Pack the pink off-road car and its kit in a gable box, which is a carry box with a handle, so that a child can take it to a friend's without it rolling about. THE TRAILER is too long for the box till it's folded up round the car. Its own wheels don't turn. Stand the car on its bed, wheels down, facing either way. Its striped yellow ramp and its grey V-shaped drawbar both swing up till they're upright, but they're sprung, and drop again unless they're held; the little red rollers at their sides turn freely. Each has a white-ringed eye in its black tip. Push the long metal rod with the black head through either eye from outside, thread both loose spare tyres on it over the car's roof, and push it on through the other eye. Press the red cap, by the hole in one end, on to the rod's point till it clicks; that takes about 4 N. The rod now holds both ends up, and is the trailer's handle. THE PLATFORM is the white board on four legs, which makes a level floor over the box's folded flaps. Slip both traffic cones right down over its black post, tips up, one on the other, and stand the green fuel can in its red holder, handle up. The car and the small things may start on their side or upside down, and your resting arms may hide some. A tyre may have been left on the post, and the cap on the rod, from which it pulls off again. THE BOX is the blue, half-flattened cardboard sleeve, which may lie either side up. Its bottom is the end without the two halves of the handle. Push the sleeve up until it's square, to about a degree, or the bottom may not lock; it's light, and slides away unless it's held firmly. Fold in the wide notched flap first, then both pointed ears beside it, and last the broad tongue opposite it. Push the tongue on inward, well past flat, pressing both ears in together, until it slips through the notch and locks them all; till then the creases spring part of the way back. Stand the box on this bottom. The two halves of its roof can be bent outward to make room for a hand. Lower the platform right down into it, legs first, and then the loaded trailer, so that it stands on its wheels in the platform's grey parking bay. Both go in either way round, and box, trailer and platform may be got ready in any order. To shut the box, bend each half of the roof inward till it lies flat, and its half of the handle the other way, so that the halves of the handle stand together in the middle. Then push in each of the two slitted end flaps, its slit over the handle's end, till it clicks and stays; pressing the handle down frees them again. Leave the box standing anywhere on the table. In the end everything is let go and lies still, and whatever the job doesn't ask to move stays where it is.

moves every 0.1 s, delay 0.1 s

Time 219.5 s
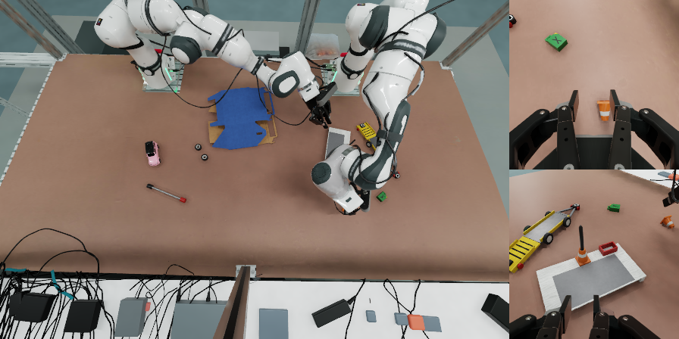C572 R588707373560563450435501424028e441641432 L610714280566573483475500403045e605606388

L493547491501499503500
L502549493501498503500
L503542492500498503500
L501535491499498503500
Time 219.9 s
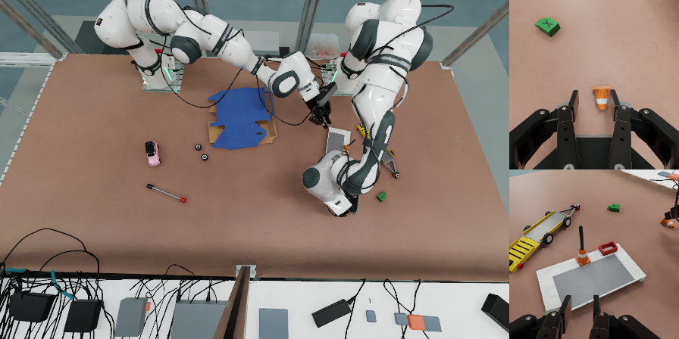C572 R588707373560563450435501424028e441641432 L608724279567572483474502404045e603613386

L498525491498498504500
L496517491498498504500
L496512492498498504500
L496509492498498503500
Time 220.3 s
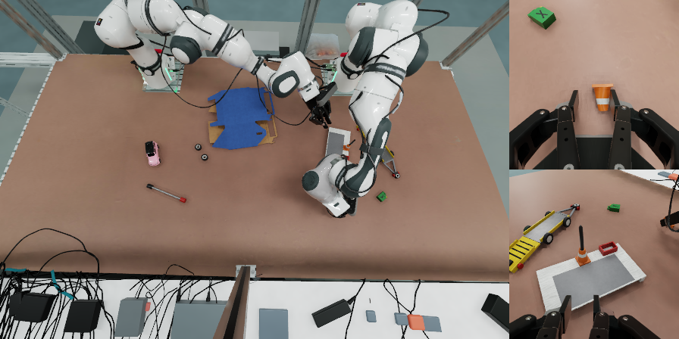C572 R588707373560563450435501424028e441641432 L609729279567572484474503404045e602617384

L497510493499498503500
L497511494499498503500
L497511495499498503500
L497510497499498503500
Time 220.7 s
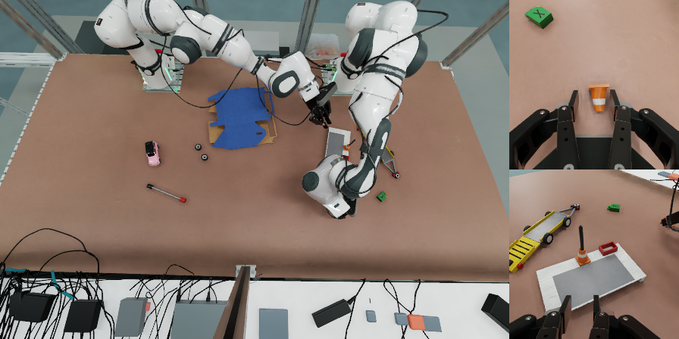C572 R588707373560563450435501424028e441641432 L608729277567573483474501403045e602618384

L497506499
L497503501501499502491
L498499502501499501491
L498498502501500501492
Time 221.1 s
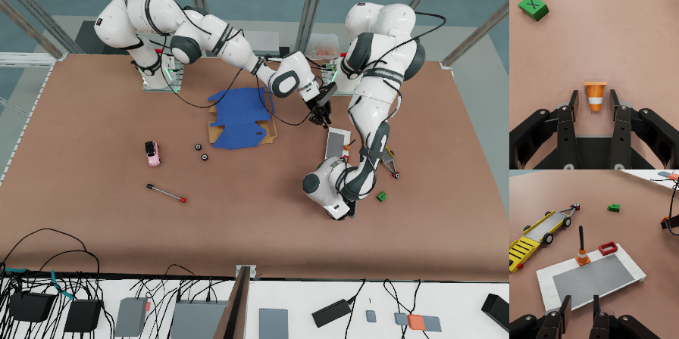C572 R588707373560563450435501424028e441641432 L608732276566574483475500403040e603620383

L499498503
L500499503
L500498503
L501498503
L501498503
L501498503
L501498503
L501498503501500499494
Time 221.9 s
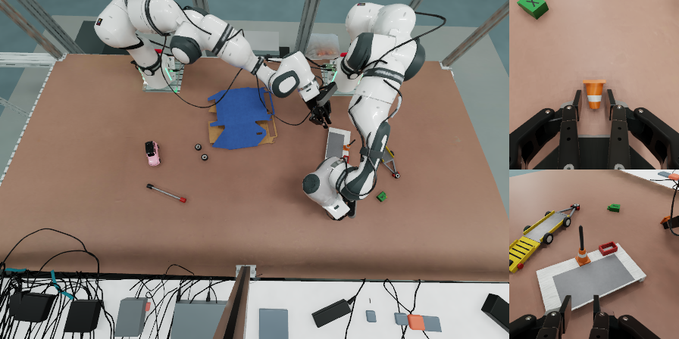C572 R588707373560563450435501424028e441641432 L607732276565574483476500403036e603620383

L501498503501500499494
L501498503501500499495
L501498502
L501499502
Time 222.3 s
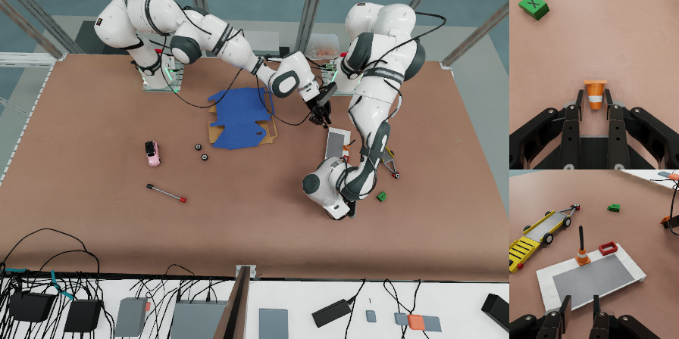C572 R588707373560563450435501424028e441641432 L608732277565574484476501403030e603620383

L500499501
hold
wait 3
L500500501500500500470
L500500501500500500470
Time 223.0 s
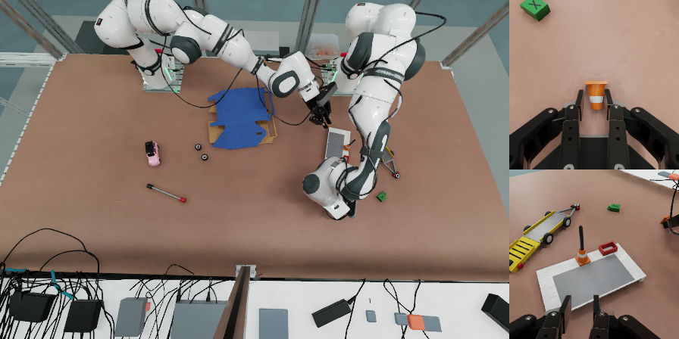C572 R588707373560563450435501424028e441641432 L608732277565574484476501403030e603620383

L500499500499500500471
L500500500499500500480
L500500499499500500480
L499500499499500500480
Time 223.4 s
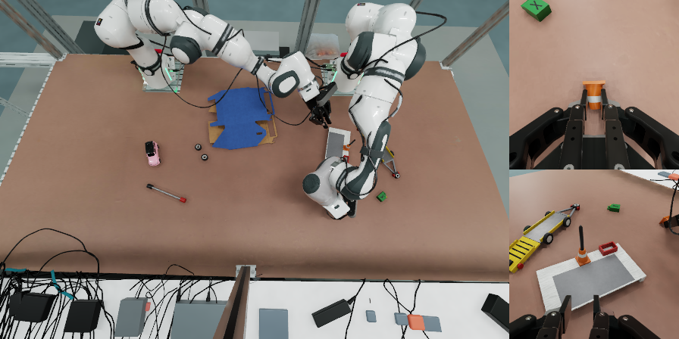C572 R588707373560563450435501424028e441641432 L608731277565574485476501403020e603619383

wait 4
L501489502502501500490
L502478506505502500490
L503475515513505500490
L505475525520507500490
L506479532525508501490
